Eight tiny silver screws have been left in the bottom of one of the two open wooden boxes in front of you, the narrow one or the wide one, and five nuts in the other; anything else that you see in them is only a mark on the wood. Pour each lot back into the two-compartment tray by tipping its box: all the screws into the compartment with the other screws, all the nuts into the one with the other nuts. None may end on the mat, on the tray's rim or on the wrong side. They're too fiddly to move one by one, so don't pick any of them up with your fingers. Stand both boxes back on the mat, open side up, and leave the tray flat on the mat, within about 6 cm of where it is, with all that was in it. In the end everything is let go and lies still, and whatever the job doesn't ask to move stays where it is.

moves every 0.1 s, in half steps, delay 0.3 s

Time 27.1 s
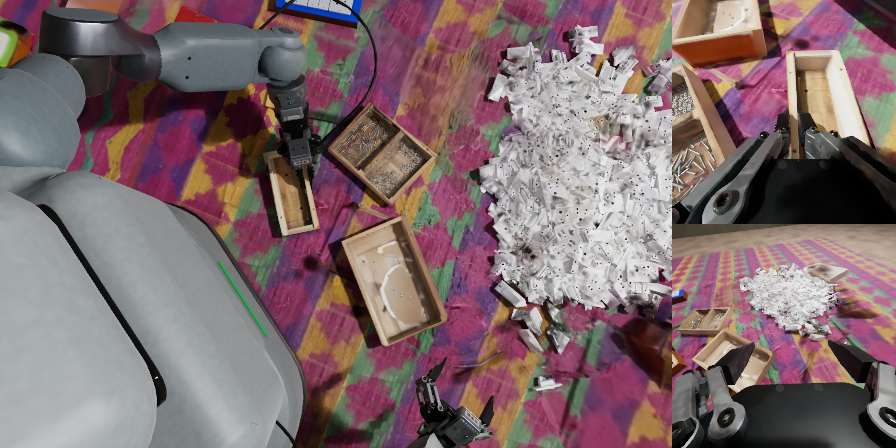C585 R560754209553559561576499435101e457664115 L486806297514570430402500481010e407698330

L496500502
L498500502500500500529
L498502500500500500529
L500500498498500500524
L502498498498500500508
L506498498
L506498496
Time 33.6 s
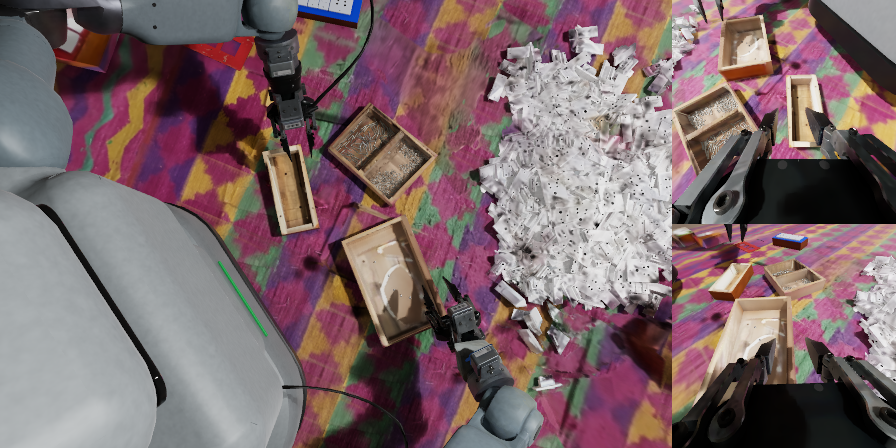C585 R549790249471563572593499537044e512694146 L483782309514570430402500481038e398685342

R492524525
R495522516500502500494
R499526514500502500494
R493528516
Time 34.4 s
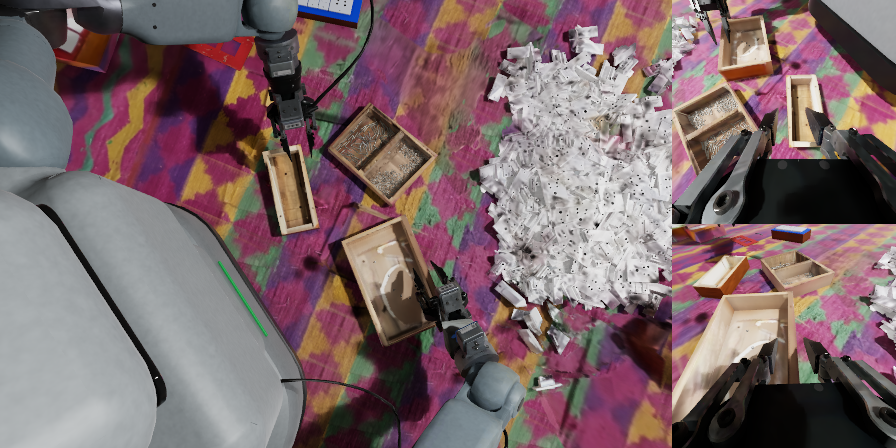C585 R545800257471563572593500537039e512699155 L483782309514570430402500481038e398685342

R502516502
R500514502
R500514502
R500508504500500500468
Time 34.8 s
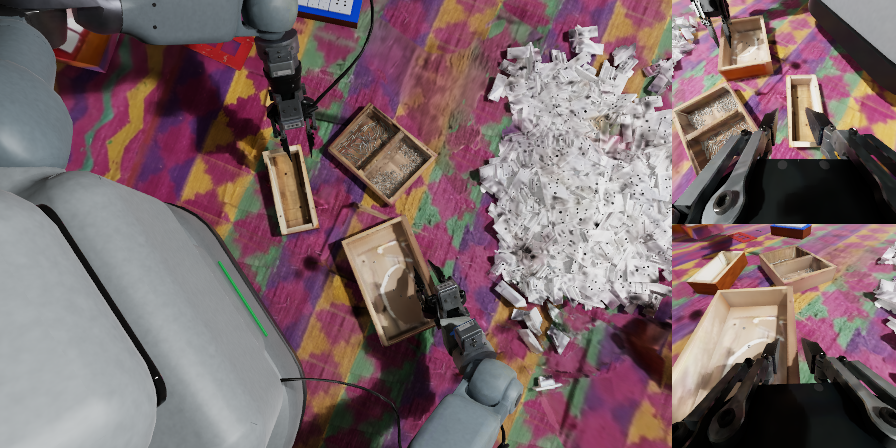C585 R545803258471563572593500537032e512701157 L483782309514570430402500481038e398685342

R502502502500500500468
R502500502500500500478
R502500502500500500487
R502500502500500500487
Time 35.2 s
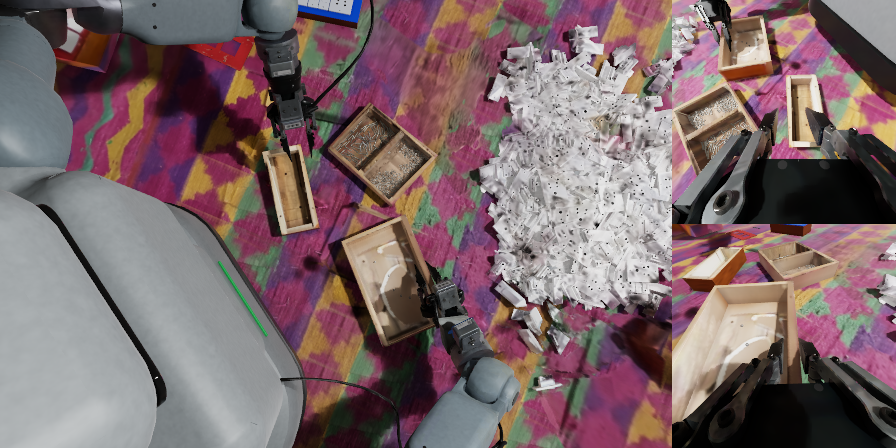C585 R545805258471563572593500537018e512701159 L483782309514570430402500481038e398685342

R500500502500500500487
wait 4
R500486500
R500470500
R500448502
R502432504
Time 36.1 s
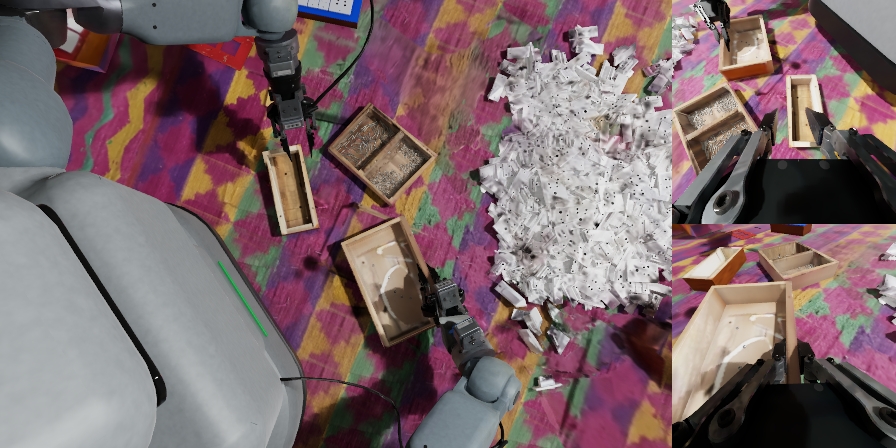C585 R545805258471563572593500537014e512701159 L483782309514570430402500481038e398685342

R500442506
R500460506
R498480502
R500490500
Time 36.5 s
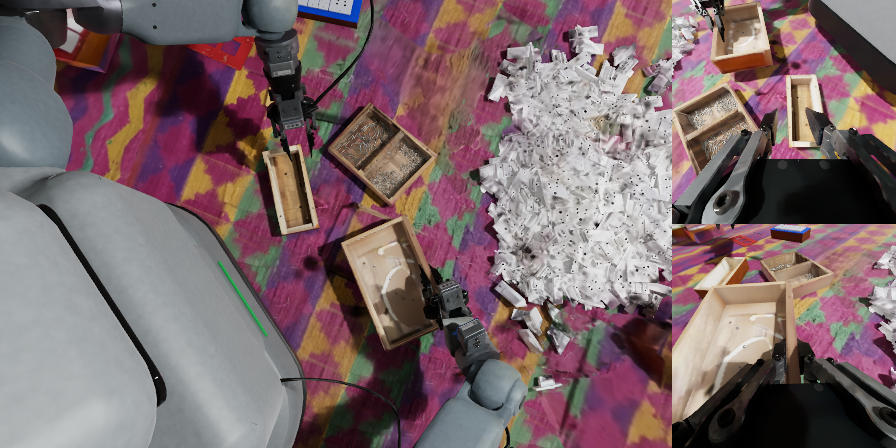C585 R545796258471564572593501537014e512699153 L483782309514570430402500481038e398685342

R500494500
R500494500
R502496500
R500498500
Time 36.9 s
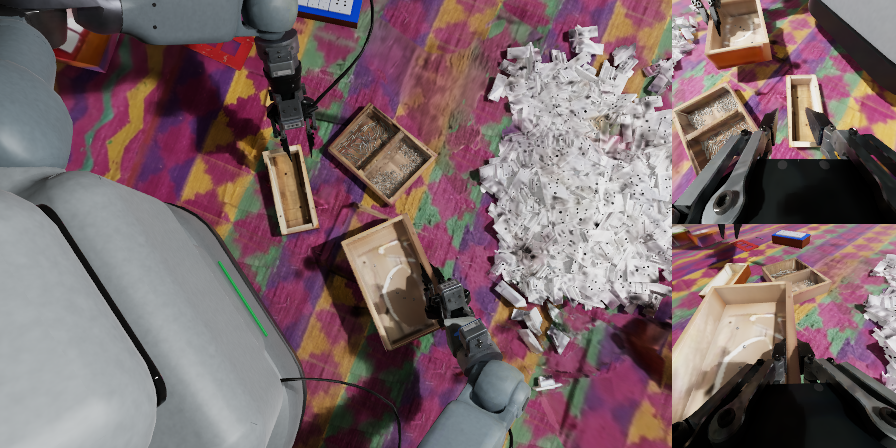C585 R545793258471563572593500537014e512698151 L483782309514570430402500481038e398685342

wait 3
R500488508502498496490
R501478516501496490490
R502458536501490480490
R499440550502484474490
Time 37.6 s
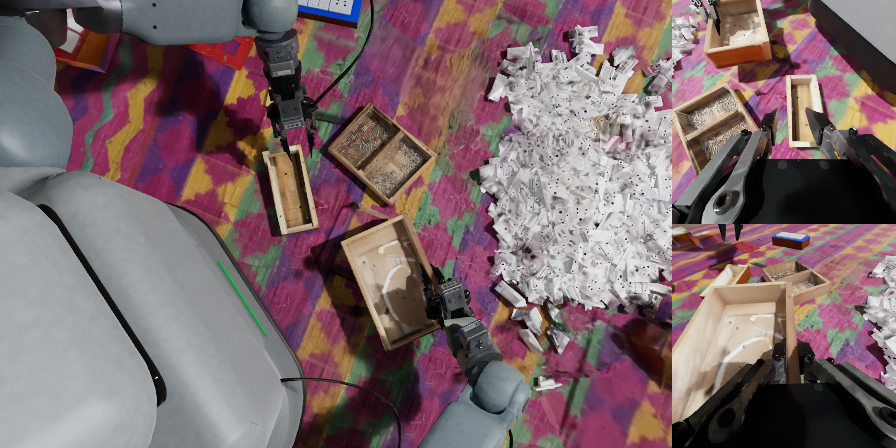C585 R545793258471563572593500537014e511697151 L483782309514570430402500481038e398685342

R496428564504482470490
R498430566504482468490
R496434566504480468490
R498438564504480468490
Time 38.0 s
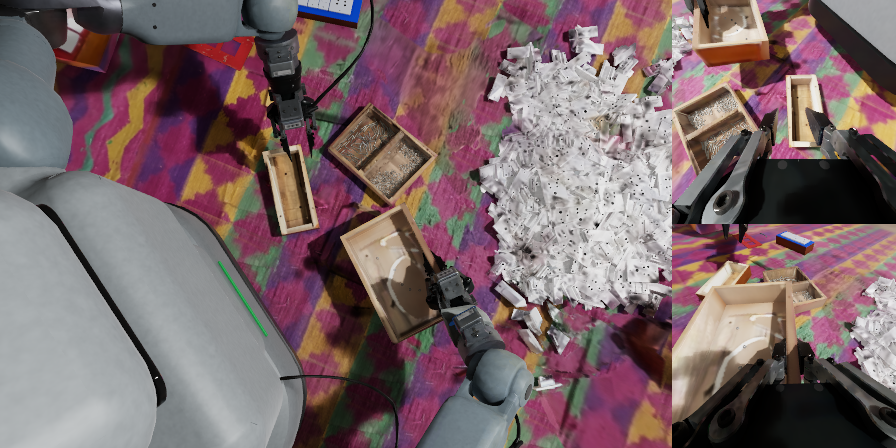C585 R546786264474566570590489543014e512696149 L483782309514570430402500481038e398685342

R498442566504482468490
R498446566504482468490
R496452566504480468490
R496456566504480468490
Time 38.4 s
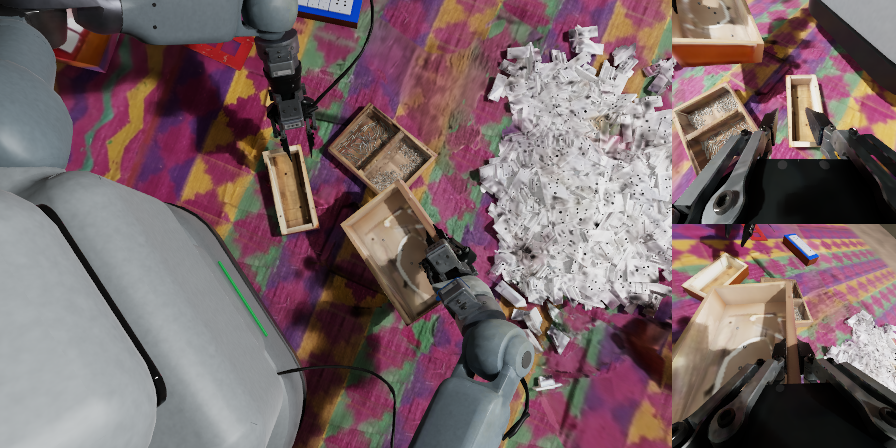C585 R546772277482571568576467555014e516695150 L483782309514570430402500481038e398685342

R498460566502482468490
R496462566504482470490
R496466564504482470490
R498472562502482468490
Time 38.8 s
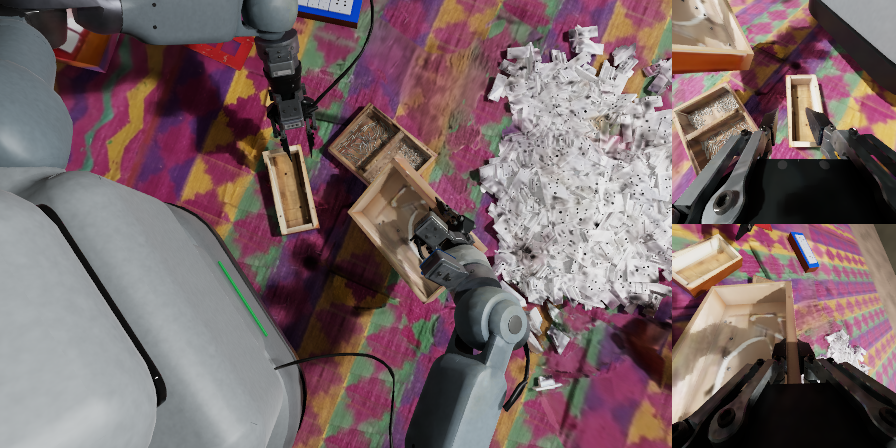C585 R546764289490574567558450564014e520695156 L483782309514570430402500481038e398685342

R498472566504482468490
R498474566504480468490
R498480564502480468490
R498482564502482468490
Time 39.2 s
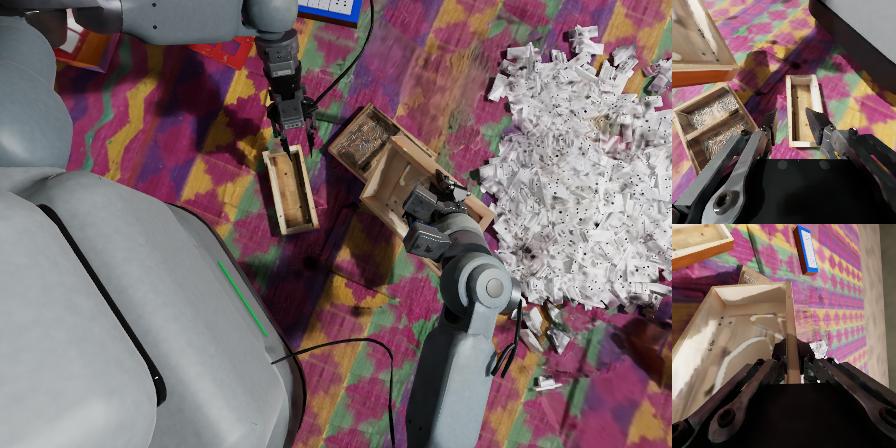C585 R546758301498574567537438569014e524697163 L483782309514570430402500481038e398685342

R498486562504482470490
R499490556504484472490
R502496538501490482490
R500496532501490484490
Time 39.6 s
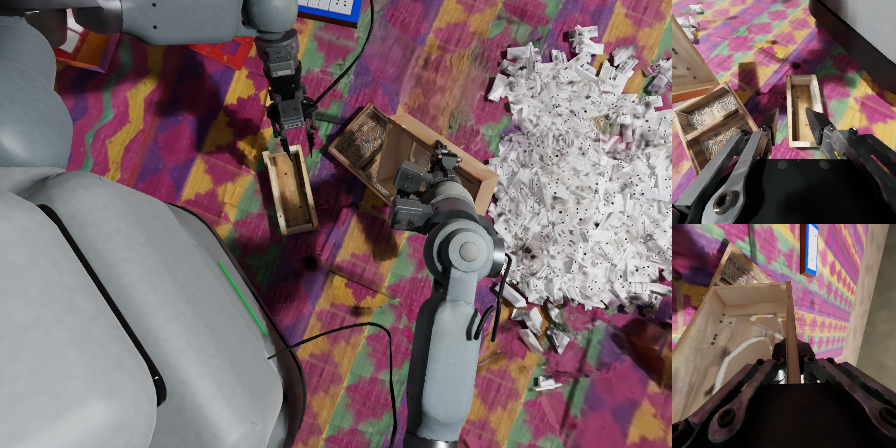C585 R546754313506573568512432572014e527697172 L483782309514570430402500481038e398685342

R504496532501490482490
R500496532503492486490
R500496526503494488490
R501496520501494490490
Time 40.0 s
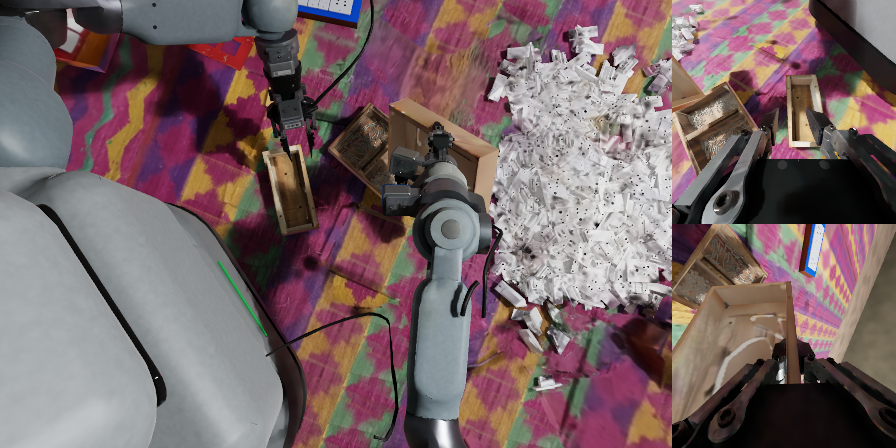C585 R546754321511571569496431572014e529698178 L483782309514570430402500481038e398685342

R501496520501494490490
R503494520501496490490
R501496518501496490490
R501496520501496490490
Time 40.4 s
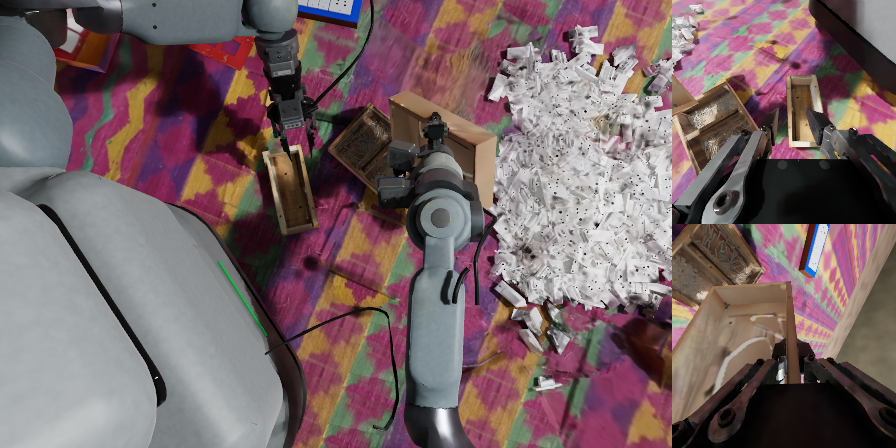C585 R546753325513570570488431571014e530698181 L483782309514570430402500481038e398685342

R501496514502498494490
R502496508
R504496506
R502496504
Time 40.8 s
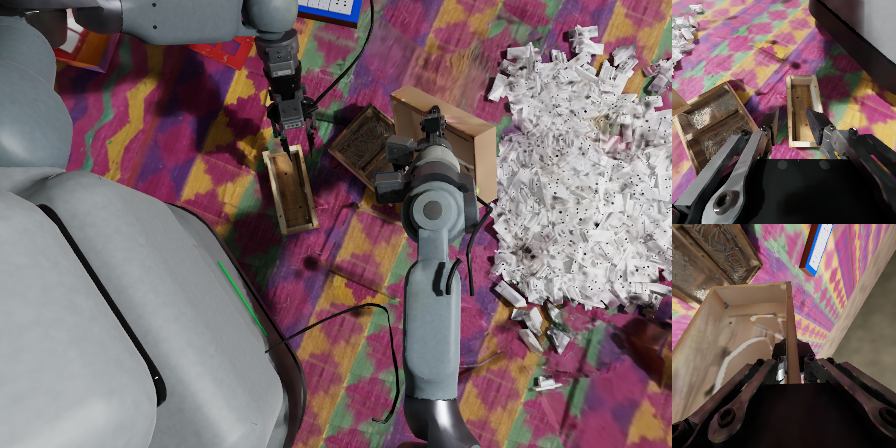C585 R546753328515569571482431571014e530698184 L483782309514570430402500481038e398685342

R502496504
R502496506
R500496504
hold
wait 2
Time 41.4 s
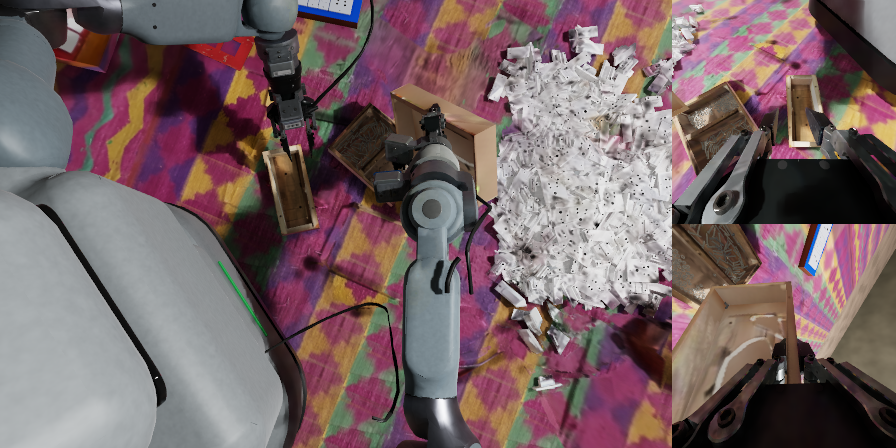C585 R546753328515569571481431570014e530698184 L483782309514570430402500481038e398685342

R494498498502496496490
R486498497505492492490
R471504486509486483490
R458508477513482479490
R452514469515480479490
R454514467517480479490
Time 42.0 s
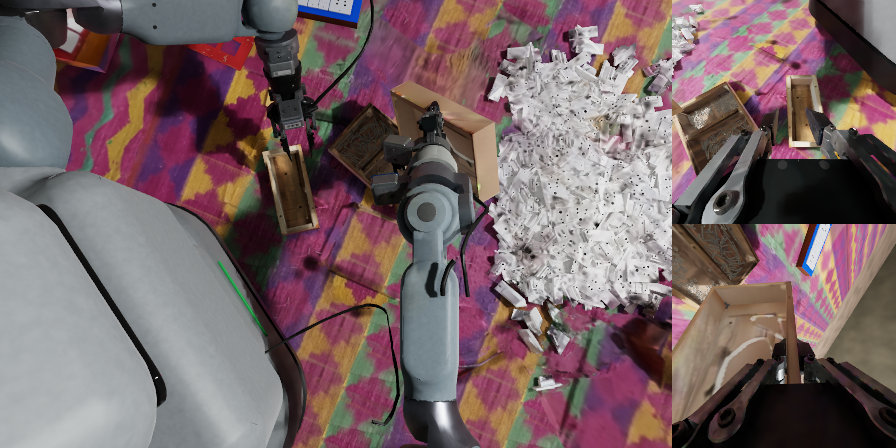C585 R545752329516566573477430568014e531697183 L483782309514570430402500481038e398685342

R456514465517482479490
R458512465517482479490
R458514465517480481490
R464516462519480481490
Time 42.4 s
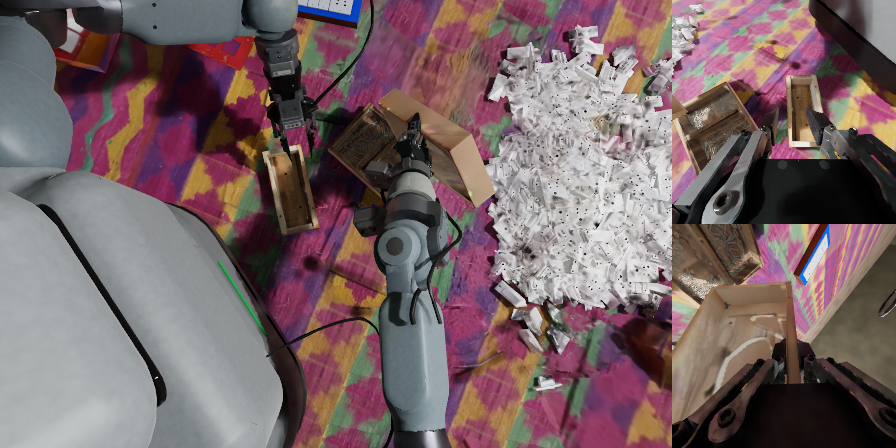C585 R537753323515552584454429553014e529696171 L483782309514570430402500481038e398685342

R471520460517484481490
R475524459515486483490
R478520461517486487490
R484520461515486487490
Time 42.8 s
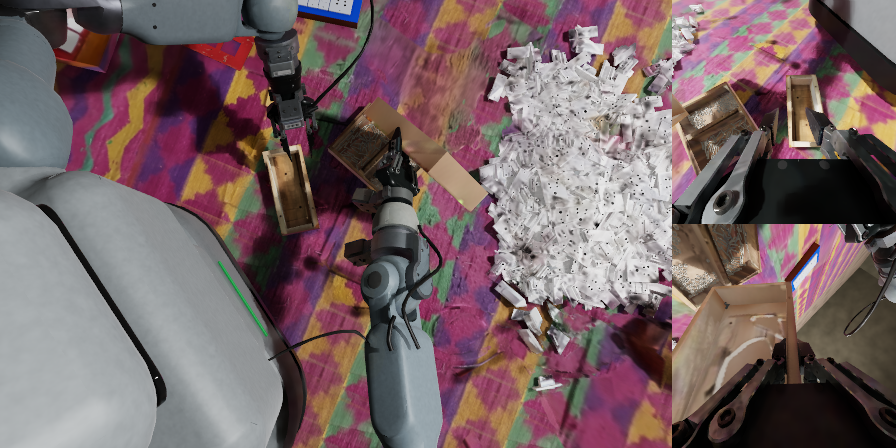C585 R529753317509537592436431534014e527694162 L483782309514570430402500481038e398685342

R488524461515486487490
R490520465515488489490
R496520474507494492490
R499518478506494494490
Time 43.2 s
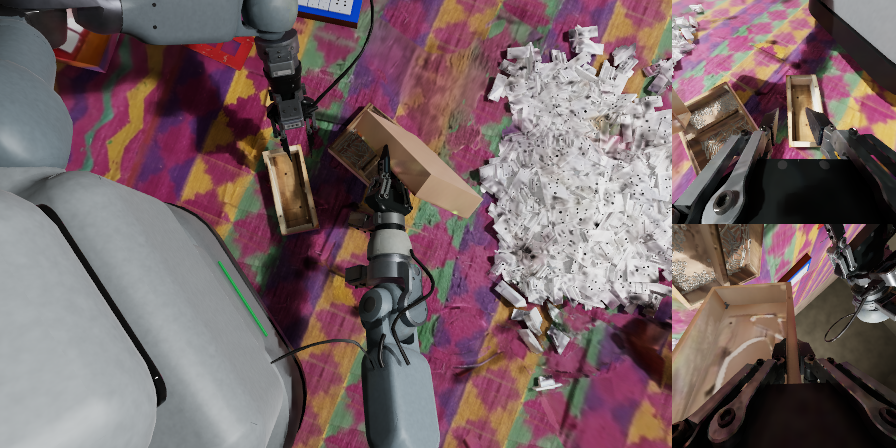C585 R524755310502523597426435517014e525693157 L483782309514570430402500481038e398685342

R497510482510494493490
R499516480508494496490
R497516482506494496490
R501510488
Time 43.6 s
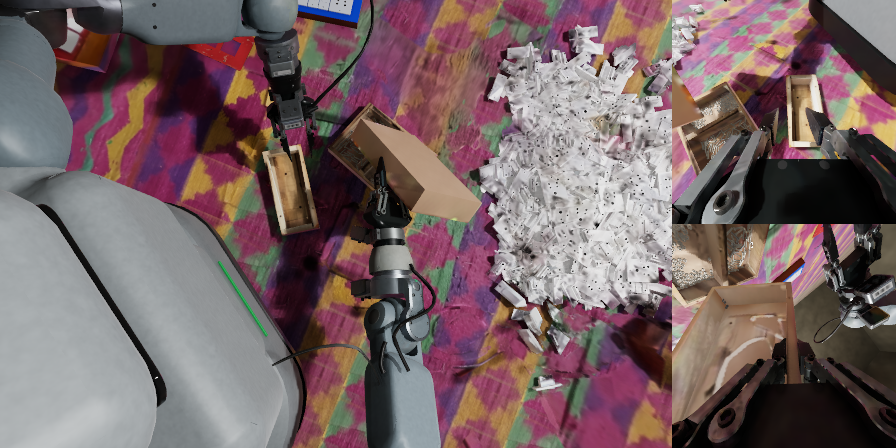C585 R522757306497516599422438508014e525693156 L483782309514570430402500481038e398685342

R499510488504498498490
R495508486508496498490
R499512486506496496490
R501510492e484510499
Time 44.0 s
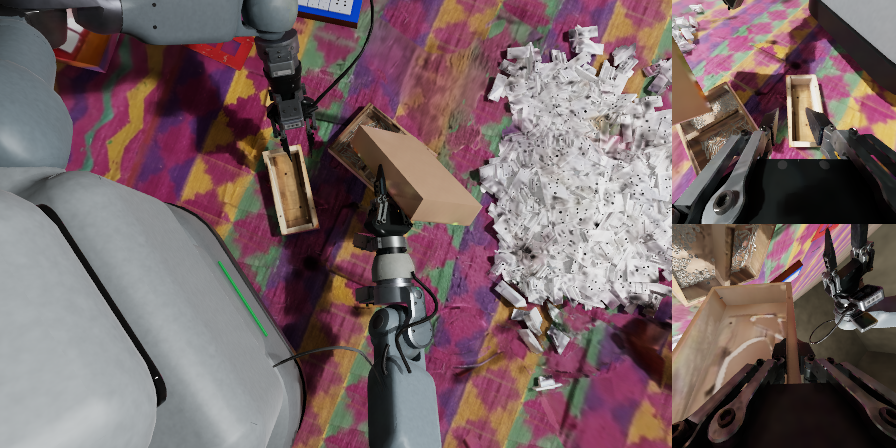C585 R522758303493511599419441501014e524693157 L483782309514570430402500481038e398685342

R504504498e486508497
R504500500
R504500500
hold
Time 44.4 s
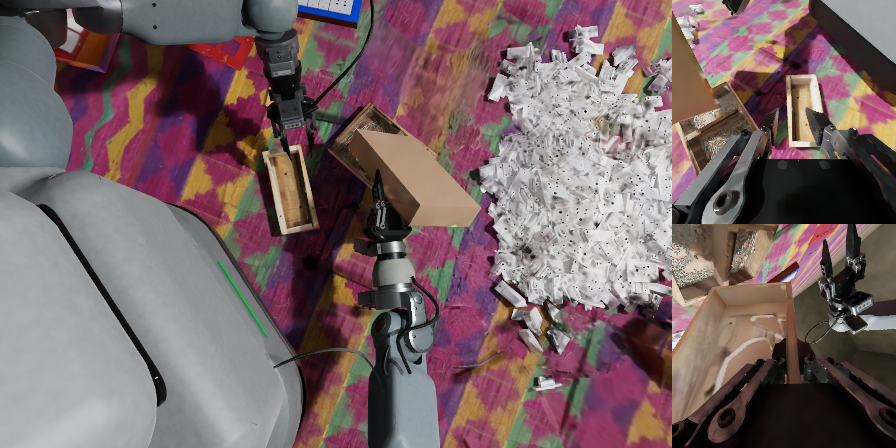C585 R521760301490508599418443497014e522695157 L483782309514570430402500481038e398685342

hold
R504494496498502506490
R506488494497504510490
R509474485493508518490
R511464481492510529490
R509458479492510533490
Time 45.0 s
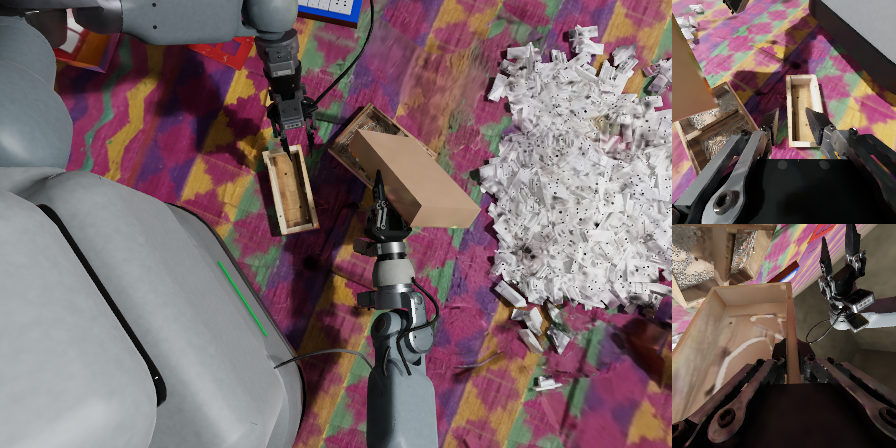C585 R521760301491508599419441497014e522695156 L483782309514570430402500481038e398685342

R509458481490512533490
R509464479490512533490
R507466480490510533490
R507476480490510533490
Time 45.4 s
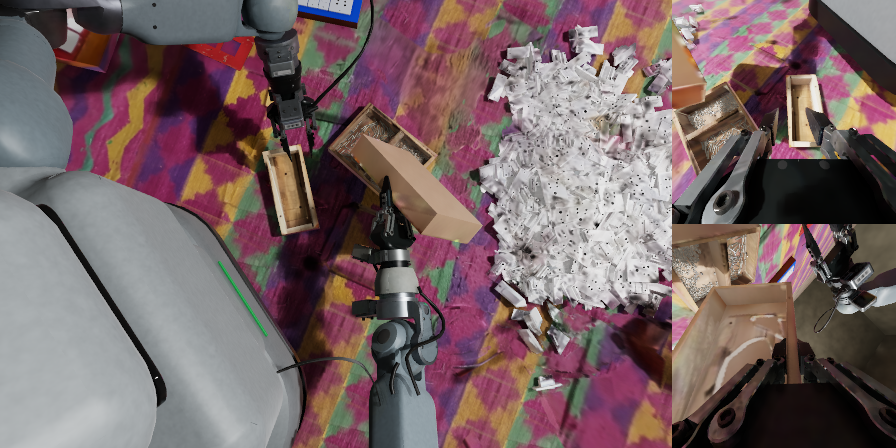C585 R525754296497515599434426509014e522689148 L483782309514570430402500481038e398685342

R509478479490510531490
R509486479488510533490
R511488479488512533490e492482474
R509494479490512531490e491484477
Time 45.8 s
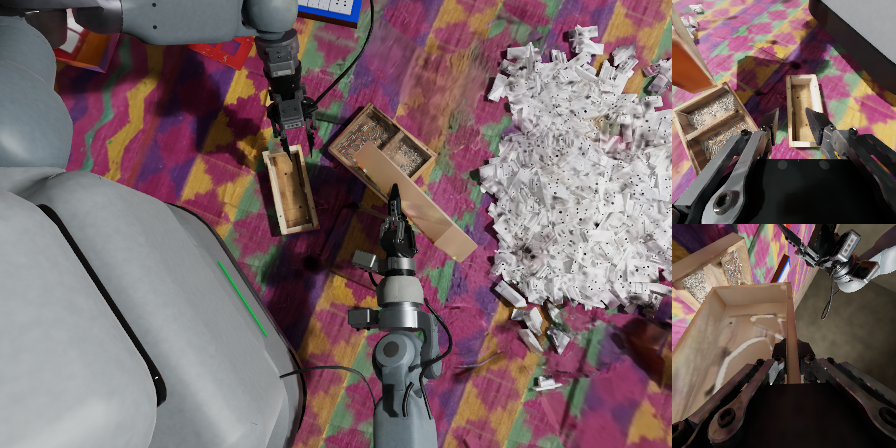C585 R527749292501523597455413521014e523683141 L483782309514570430402500481038e398685342

R507498478490510533490
R511506477488510533490
R513506477490512531490
R511510477490512533490
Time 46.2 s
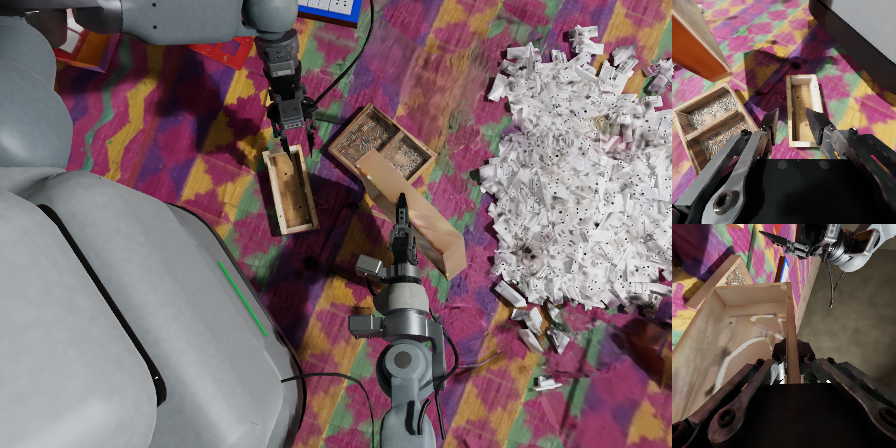C585 R530748287503532595480407532014e522679137 L483782309514570430402500481038e398685342

R509516477488510533490
R511518477488510533490
R513520477490510533490
R513524477490510531490
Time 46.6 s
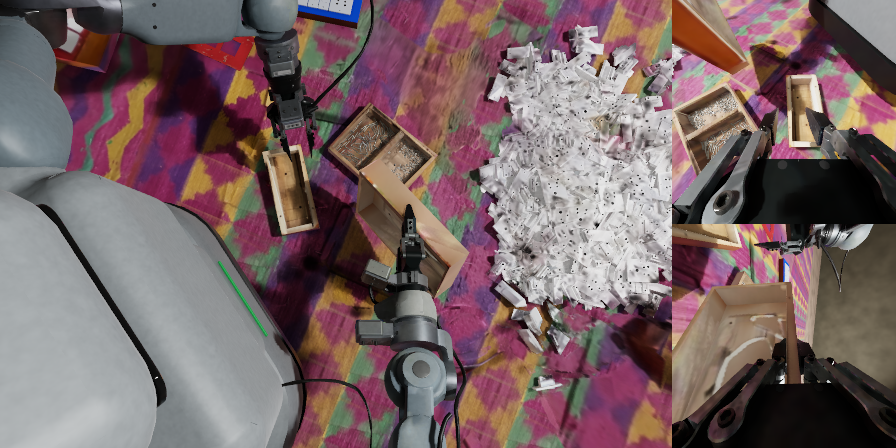C585 R532751282503540591506409540014e522676134 L483782309514570430402500481038e398685342

R514530475488512531490
R515532477488512533490
R515532477488510533490
R519534477488510531490
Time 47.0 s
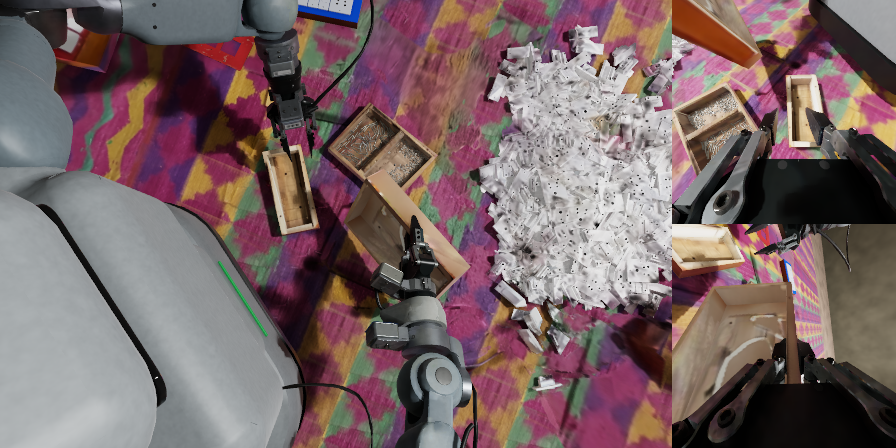C585 R535756278500548588532417545014e523675133 L483782309514570430402500481038e398685342

R517534477488512531490e494512504
R517538477488512533490e492516506
R515540477490512533490
R516544475490512533490
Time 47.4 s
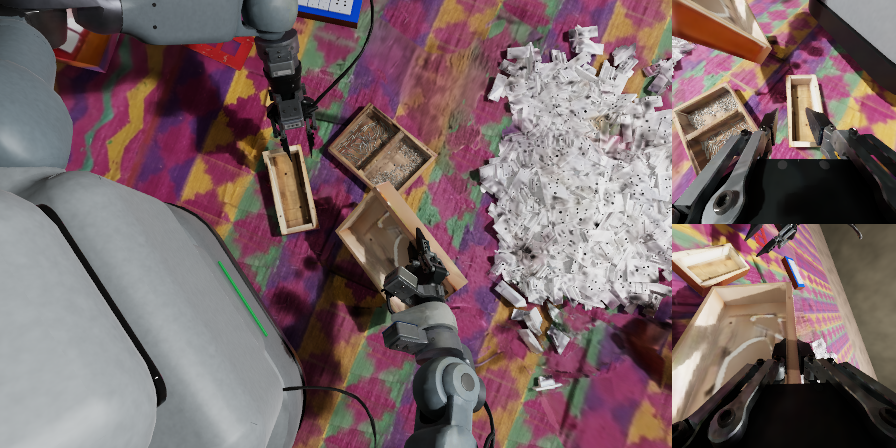C585 R537763273495555583555432549014e523675134 L483782309514570430402500481038e398685342

R517544477488512533490
R519544477488512531490
R519544477490512531490
R518546475490512533490
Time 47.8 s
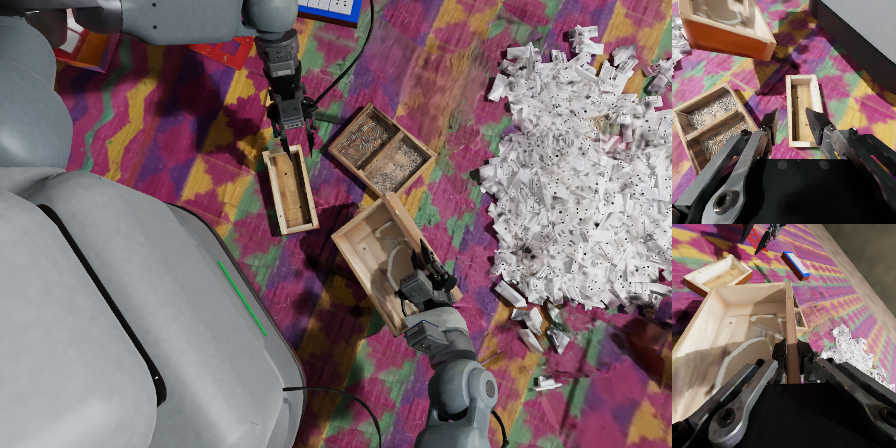C585 R539772268488560579574452548014e522678136 L483782309514570430402500481038e398685342

R518546475488512533490
R520550475488512533490
R520554475488512533490
R517560481491508523490
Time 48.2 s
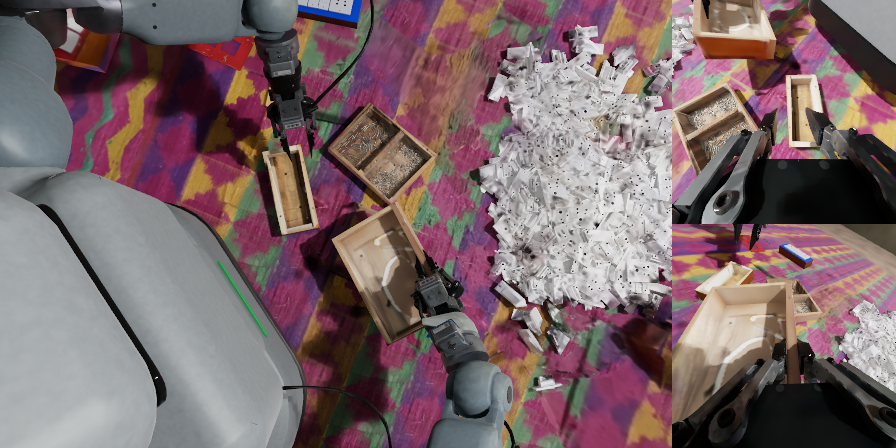C585 R542781263480562575587476543014e523682141 L483782309514570430402500481038e398685342

R513558487495504512490
R503548490497504508490
R503532492498502506490
R500524496
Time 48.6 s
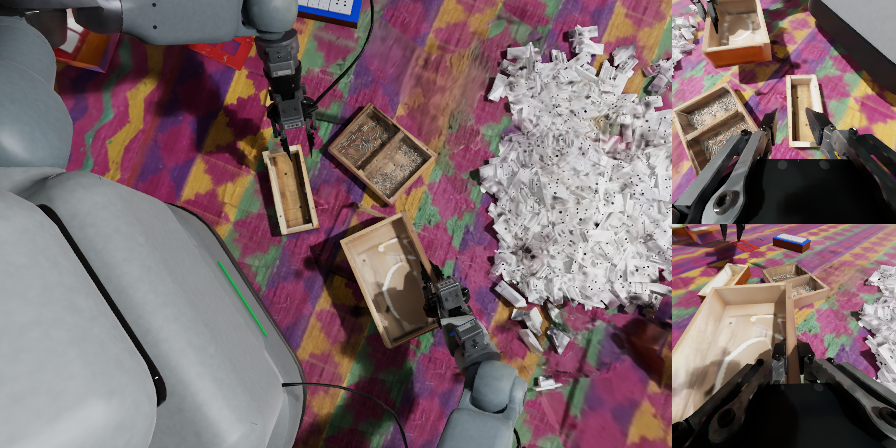C585 R545791260473563573592495538014e524687147 L483782309514570430402500481038e398685342

R500522500
R498522498
R498518496
R498512498
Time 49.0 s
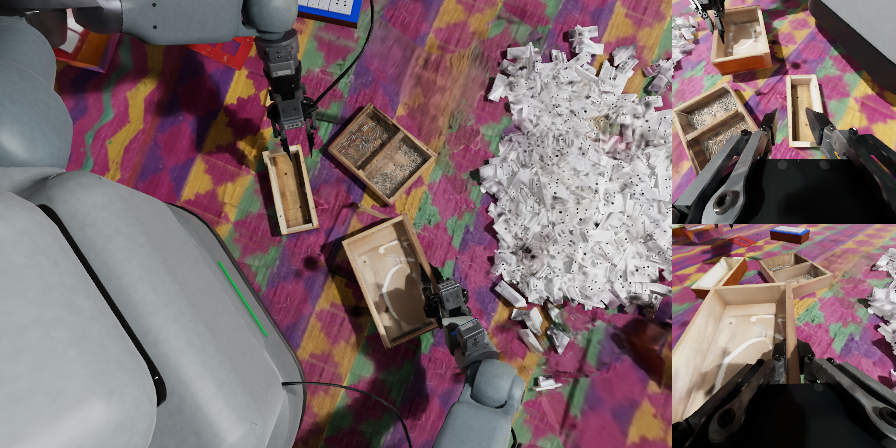C585 R546798259472563572593500537014e524691152 L483782309514570430402500481038e398685342

R498512498
R496514500
R496514498
R496510498
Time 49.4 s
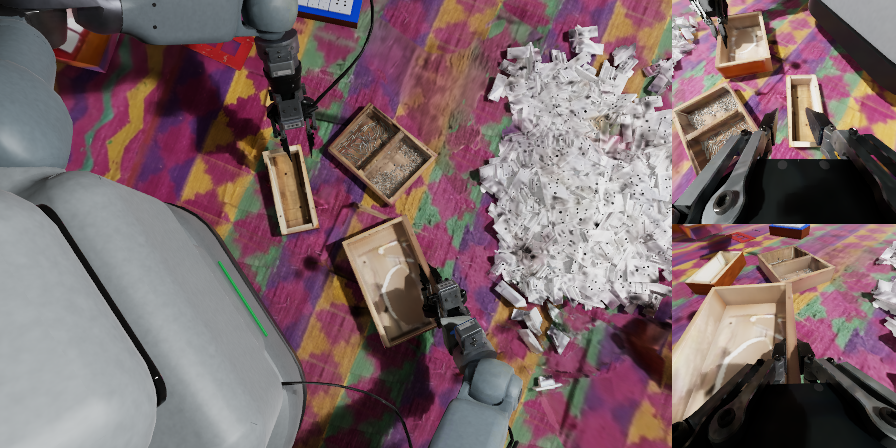C585 R546802258472563572593500536014e523693155 L483782309514570430402500481038e398685342

R498504498
hold
hold
hold
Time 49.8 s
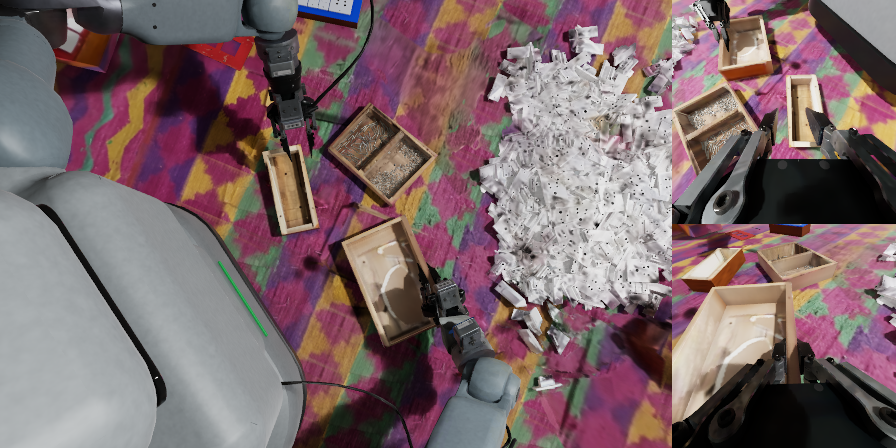C585 R545805259472563573593500537014e523694156 L483782309514570430402500481038e398685342

R498500498500500500525
R498500498500500500525
R498502498500500500521
R500502498500500500507
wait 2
